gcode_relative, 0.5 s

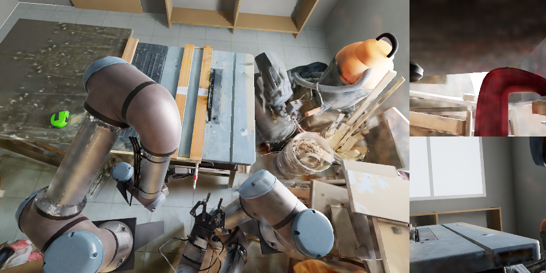R 123 -76 4, 88 -47 0, -47 -88 -7, 45. L 246 -1 -67, 3 -100 -1, 2 0 100, 27. Camera 74 4 751, 39 -8 -92, -8 -100 5

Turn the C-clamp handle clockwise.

T1 G91 G1 X20.2 Y78.5 Z-19.1 A-0.4 B0.0 C16.4 S45.3
T2 G91 G1 X-0.3 Y0.1 Z-0.1 A0.0 B0.1 C0.1 S0.1
